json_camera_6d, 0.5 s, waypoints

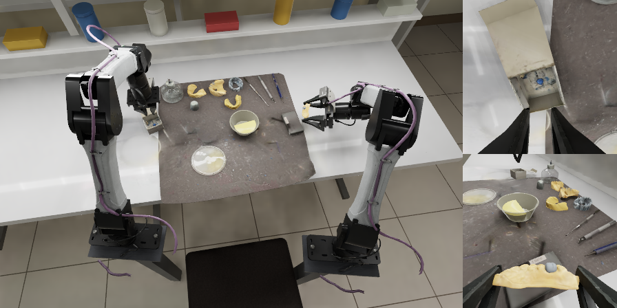R 263 -148 989, -94 -3 35, 19 -88 44, 68. L -285 -146 986, -1 50 87, 99 -13 8, 20. Camera 872, 1 -49 -87
{"right": {"position": [0.263, -0.148, 0.989], "rotation": [-0.290, -0.480, -0.828, 0.192, -0.877, 0.441], "gripper": 0.068}, "left": {"position": [-0.285, -0.146, 0.986], "rotation": [-0.151, -0.858, 0.491, 0.989, -0.127, 0.081], "gripper": 0.020}}

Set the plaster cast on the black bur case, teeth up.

{"right": {"position": [0.259, -0.139, 0.997], "rotation": [-0.220, -0.530, -0.819, 0.206, -0.846, 0.492], "gripper": 0.063}, "left": {"position": [-0.285, -0.146, 0.986], "rotation": [-0.151, -0.858, 0.491, 0.989, -0.127, 0.082], "gripper": 0.020}}
